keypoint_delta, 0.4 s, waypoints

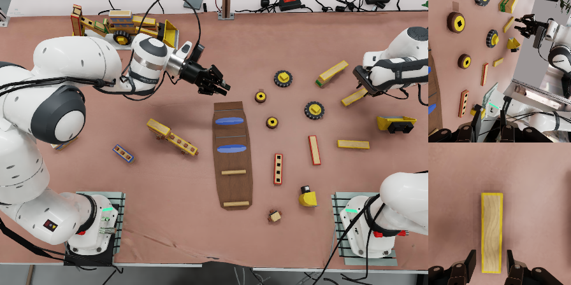R 624 1008 567, 2 100 0, -48 1 88, 44. L 20 843 484, 88 33 -35, 41 -89 19, 29. Camera 1057, -2 95 31, 100 3 0

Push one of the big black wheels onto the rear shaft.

R500484496492501504495500495 L487493478503525522490527517
